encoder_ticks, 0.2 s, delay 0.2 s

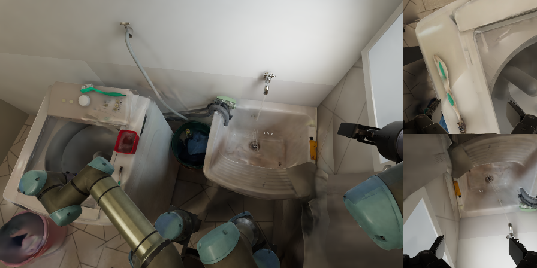R joints 47 -104 51 -58 -71 -39, 387 -264 1038, 46 3 -89, -1 100 3, 87. L joints 156 -112 114 -97 -98 74, 54 570 635, 15 2 -99, 13 99 4, 87. Camera 98 -8 1525, 34 22 -92, 33 -94 -10
2586,870,2625,1390,1243,1609,87,3824,775,3345,948,934,2894,87

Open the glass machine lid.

2586,870,2625,1390,1243,1609,88,3987,991,3133,982,843,3495,88
